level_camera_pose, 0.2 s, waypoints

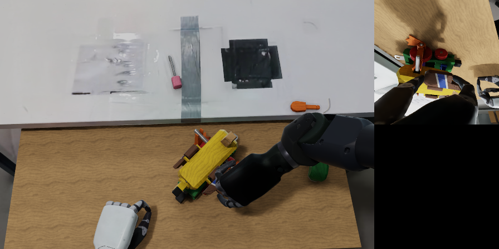R 88 832 247, -37 86 36, -57 10 -82, 50, tips 0 95 172, 1 162 187, -13 98 116, -31 103 119, -51 105 116. L -83 915 208, 73 51 46, -4 -64 77, 0, tips 37 100 170, 37 123 179, 37 94 119, 53 96 115, 70 102 112. Camera 905, 0 91 42, 100 0 0
R522708312463586536443510418050t500500500i500500500m500500500r500500500l500500500 L479729302573551546496436577000t500500500i500500500m500500500r500500500l500500500

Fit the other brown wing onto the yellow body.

R522709311465586536443510419001
